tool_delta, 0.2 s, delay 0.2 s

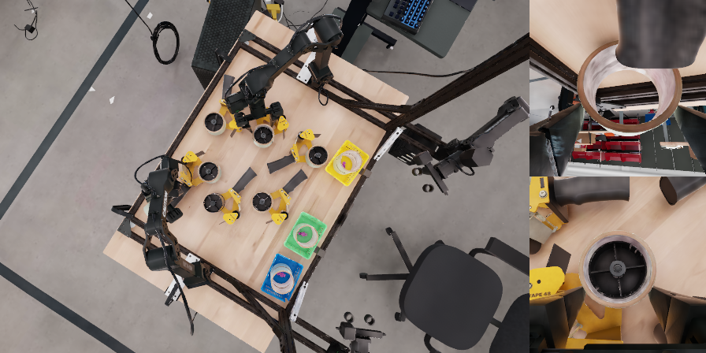R -9 1024 273, 11 89 -44, -96 -2 -29, 74. L -413 1017 -48, -55 70 -46, 65 1 -76, 79. Camera 1090, 0 100 8, 100 0 0

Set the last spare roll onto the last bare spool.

R492499515500500500464 L500500500500500500460
